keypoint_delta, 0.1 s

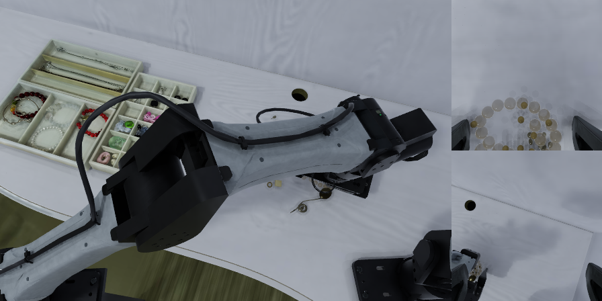R 372 261 327, -1 89 46, 100 -2 5, 98. L 209 552 240, 10 96 27, 94 0 -33, 85. Camera 567, 3 89 46, 100 -3 0

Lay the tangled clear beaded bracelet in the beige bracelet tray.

R500500500 L500501500501501496493499499
